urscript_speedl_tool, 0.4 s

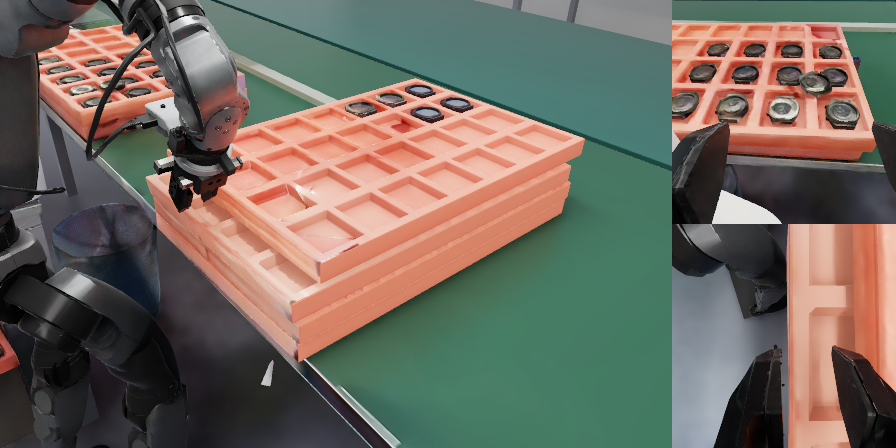R -169 360 619, -29 87 40, 77 -3 63, 26. L -566 297 1012, 70 27 67, 69 1 -72, 80. Camera 460, 1 53 84, 100 -1 0

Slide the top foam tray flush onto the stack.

speedl(in_tool([-0.008, 0.018, -0.053, 0.01, -0.23, 0.00]), a=5) # right
rq_move(169) # right
speedl(in_tool([0.000, 0.000, 0.000, 0.00, 0.00, 0.00]), a=5) # left
rq_move(0) # left
